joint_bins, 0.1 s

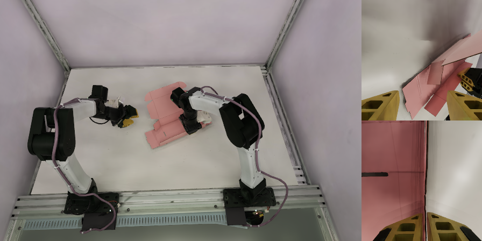R joints 36 117 83 -57 1 101, 304 -91 33, -1 -3 -100, -91 -40 2, 1. L joints -3 102 57 -25 46 -28, 350 162 77, 19 -73 -66, 18 -64 75, 42. Camera -179 -23 900, 53 -3 -85, -4 -100 1

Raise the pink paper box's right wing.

128 128 128 128 128 128 0 128 128 128 128 128 128 116
